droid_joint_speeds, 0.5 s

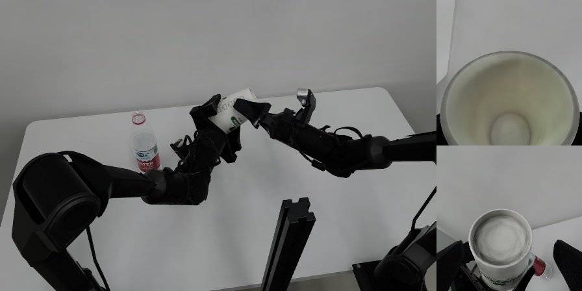R joints 34 86 -32 -17 -50 62, 317 -39 280, 69 73 0, 46 -43 -78, 99. L joints -56 92 -40 -37 -52 -99, 326 13 263, 89 -46 -5, 30 47 83, 75. Camera -235 102 834, 64 -9 -77, -13 -99 0

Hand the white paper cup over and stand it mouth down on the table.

[0.01, 0.02, -0.02, 0.02, 0.01, -0.01, 0.00, 0.00, 0.00, 0.00, 0.00, 0.00, 0.00, 0.26]
